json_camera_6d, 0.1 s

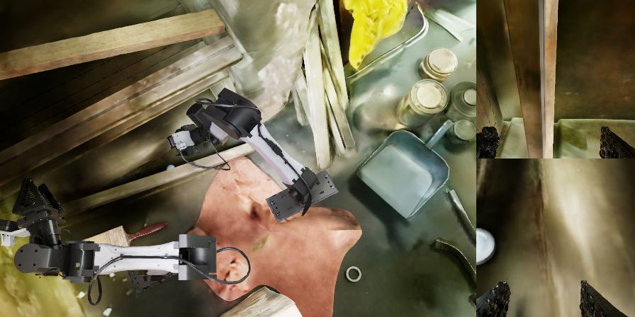R -217 -39 1522, -77 34 54, -38 -92 3, 51. L -455 64 971, -31 -91 26, -2 -27 -96, 70. Camera 1498, 0 -27 -96
{"right": {"position": [-0.217, -0.039, 1.522], "rotation": [-0.509, 0.183, -0.841, -0.383, -0.923, 0.031], "gripper": 0.051}, "left": {"position": [-0.455, 0.064, 0.971], "rotation": [-0.949, 0.308, -0.065, -0.021, -0.268, -0.963], "gripper": 0.070}}

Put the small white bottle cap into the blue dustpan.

{"right": {"position": [-0.217, -0.027, 1.532], "rotation": [-0.578, 0.064, -0.813, -0.409, -0.885, 0.221], "gripper": 0.052}, "left": {"position": [-0.455, 0.064, 0.971], "rotation": [-0.949, 0.308, -0.065, -0.021, -0.268, -0.963], "gripper": 0.070}}
